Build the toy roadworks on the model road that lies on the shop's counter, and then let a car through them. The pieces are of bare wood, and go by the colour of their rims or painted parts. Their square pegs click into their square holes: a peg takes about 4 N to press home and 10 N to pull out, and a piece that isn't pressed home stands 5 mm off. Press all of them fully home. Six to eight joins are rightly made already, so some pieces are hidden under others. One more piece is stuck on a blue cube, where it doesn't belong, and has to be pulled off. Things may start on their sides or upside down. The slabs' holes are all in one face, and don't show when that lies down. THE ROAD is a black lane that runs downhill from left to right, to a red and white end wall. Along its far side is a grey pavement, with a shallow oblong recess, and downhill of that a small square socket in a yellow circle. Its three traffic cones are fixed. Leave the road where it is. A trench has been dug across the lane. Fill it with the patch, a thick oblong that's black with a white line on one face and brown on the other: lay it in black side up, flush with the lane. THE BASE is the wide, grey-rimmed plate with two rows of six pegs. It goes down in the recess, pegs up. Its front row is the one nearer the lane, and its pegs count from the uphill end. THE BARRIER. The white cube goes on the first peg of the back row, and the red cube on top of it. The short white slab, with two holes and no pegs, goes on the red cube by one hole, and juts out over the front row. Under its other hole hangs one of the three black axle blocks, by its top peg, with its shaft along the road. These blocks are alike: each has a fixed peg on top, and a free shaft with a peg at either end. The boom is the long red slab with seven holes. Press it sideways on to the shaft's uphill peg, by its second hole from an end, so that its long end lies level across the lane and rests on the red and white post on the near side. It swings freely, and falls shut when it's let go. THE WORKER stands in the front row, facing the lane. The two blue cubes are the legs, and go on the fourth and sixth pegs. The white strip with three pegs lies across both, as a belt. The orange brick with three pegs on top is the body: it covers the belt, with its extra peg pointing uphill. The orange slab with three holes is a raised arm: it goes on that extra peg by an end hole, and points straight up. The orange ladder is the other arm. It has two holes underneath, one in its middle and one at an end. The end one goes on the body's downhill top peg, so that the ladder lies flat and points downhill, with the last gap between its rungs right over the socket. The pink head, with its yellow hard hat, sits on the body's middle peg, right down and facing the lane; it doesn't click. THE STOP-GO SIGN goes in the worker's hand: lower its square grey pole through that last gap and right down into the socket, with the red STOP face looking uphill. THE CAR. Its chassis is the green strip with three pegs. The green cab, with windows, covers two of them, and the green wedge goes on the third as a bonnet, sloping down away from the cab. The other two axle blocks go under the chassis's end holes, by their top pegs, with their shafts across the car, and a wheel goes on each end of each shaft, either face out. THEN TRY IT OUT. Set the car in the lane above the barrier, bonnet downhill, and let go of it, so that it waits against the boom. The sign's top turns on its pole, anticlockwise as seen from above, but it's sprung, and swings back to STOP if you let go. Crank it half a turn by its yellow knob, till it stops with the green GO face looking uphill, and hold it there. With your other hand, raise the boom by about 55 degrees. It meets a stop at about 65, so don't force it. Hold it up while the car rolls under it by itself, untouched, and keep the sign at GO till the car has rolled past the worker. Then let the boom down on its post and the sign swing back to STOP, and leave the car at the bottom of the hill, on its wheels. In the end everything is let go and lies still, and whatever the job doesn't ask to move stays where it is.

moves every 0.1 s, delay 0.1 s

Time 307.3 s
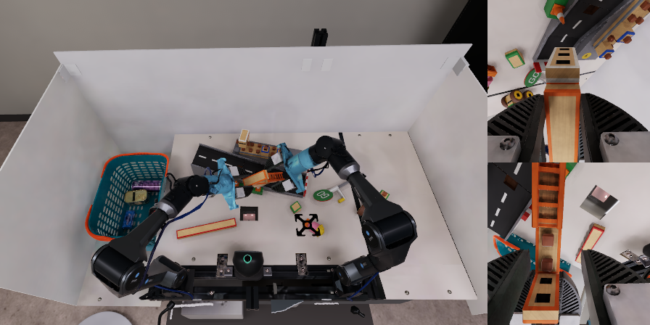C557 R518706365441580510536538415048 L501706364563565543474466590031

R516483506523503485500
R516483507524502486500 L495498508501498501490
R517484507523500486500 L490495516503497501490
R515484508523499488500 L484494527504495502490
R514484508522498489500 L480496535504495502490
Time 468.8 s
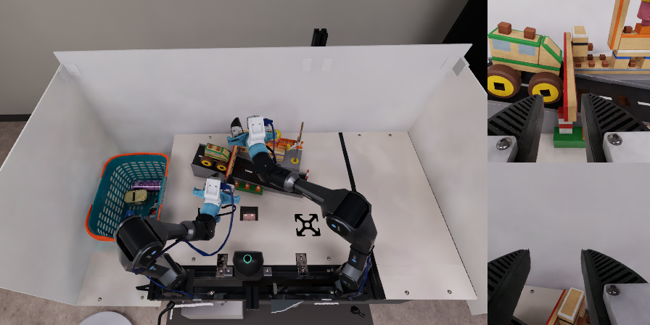C557 R499684415478516596597509521048 L477723380520526594598501479034

R538511488499516498500
R538513486499516498500
R539515485499516498500
R539517484499515498500
R527511489500511500500
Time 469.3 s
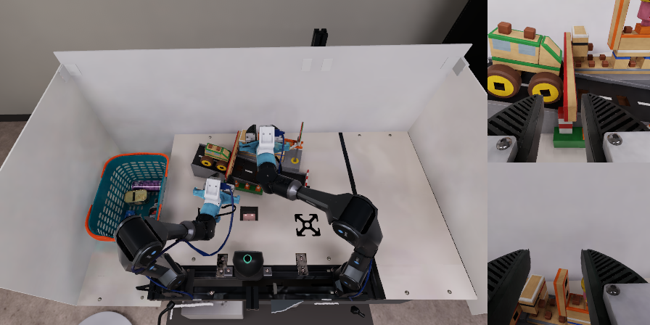C557 R515689409500519598600504500048 L477723380520526594598501479034

R526513488500510500500
R527516486500510499500
R531521484500512498500
R524515488501509499500
R519516490501507499500
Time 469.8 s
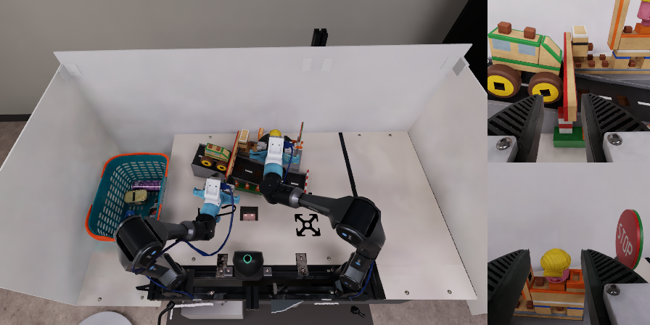C557 R527696403515520597599500484048 L477723380520526594598501479034

R515517491501505499500
R513517492501504499500
R511515493502503499500
R507511495502502499500
R504510497
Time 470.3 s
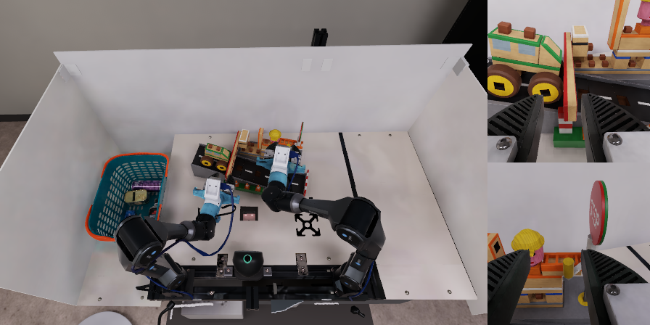C557 R534703399523520595597499477048 L477723380520526594598501479034

R501509499
R500509500
R499510500
R499510500
R499511500
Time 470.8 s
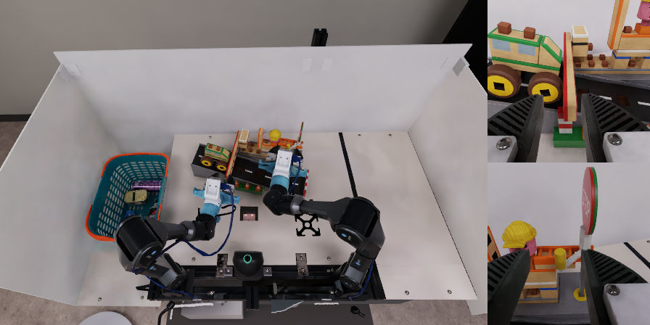C557 R536706398523519595597500476048 L477723380521526594598501479034

R498508501
R498505501
R497503502
R497502502
R497502502
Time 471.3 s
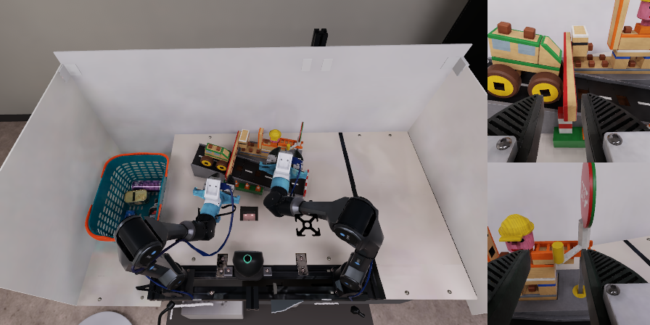C557 R536708398523519595597500476048 L477723380521526594598501479034

R497502502
R498502501
hold
hold
hold
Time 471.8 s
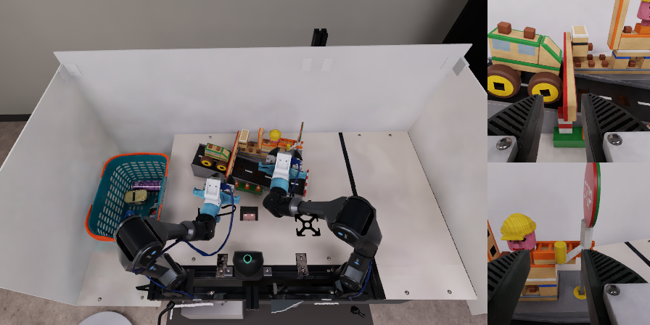C557 R535708398523518596597499477048 L477723380521526594598501479034

hold
hold
R503501507500501500485 L502505506
R505502514500501500485 L504510512
R505502518500501501491 L504514515
R505501520 L504512517
